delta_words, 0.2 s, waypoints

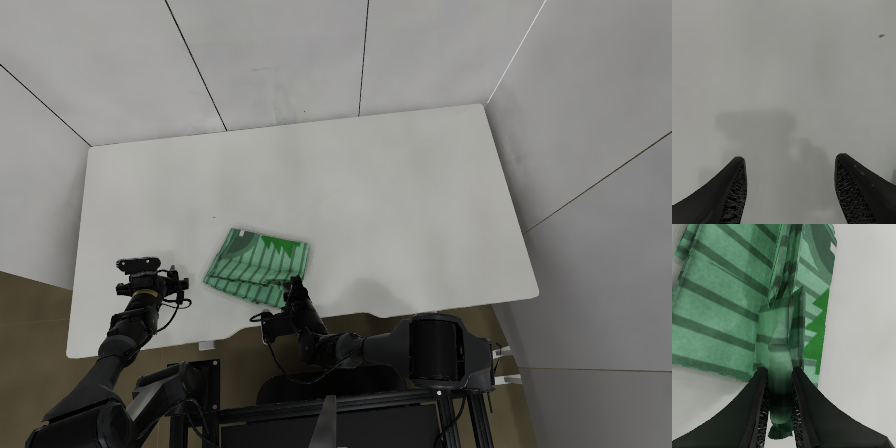R -114 896 163, -38 67 64, -3 -70 71, 12. L -418 882 203, -21 75 63, 98 17 12, 50. Camera 983, 0 94 34, 100 0 0

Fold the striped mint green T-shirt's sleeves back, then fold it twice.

R right 1 down 2 away 1 tipaway 0 close 12 L left 8 up 11 away 4 tipaway 2 ccw 1 tipleft 1
